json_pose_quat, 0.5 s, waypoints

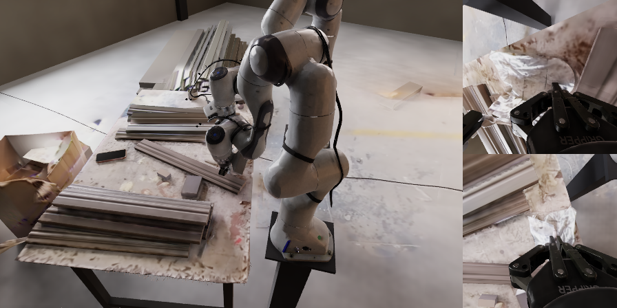R 313 -75 126, -8 -20 -98, -98 20 4, 8. L 301 20 20, -2 -46 -89, 13 88 -46, 0. Camera 79 893 901, 17 -73 -66, -97 -23 0
{"right": {"position": [0.313, -0.075, 0.126], "rotation": [0.093, 0.629, -0.770, 0.051], "gripper": 0.008}, "left": {"position": [0.301, 0.020, 0.020], "rotation": [0.005, 0.067, 0.969, -0.238], "gripper": 0.000}}

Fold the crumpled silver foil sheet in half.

{"right": {"position": [0.254, -0.065, 0.091], "rotation": [0.048, 0.587, -0.808, 0.034], "gripper": 0.000}, "left": {"position": [0.305, 0.019, 0.006], "rotation": [0.003, 0.076, 0.968, -0.238]}}
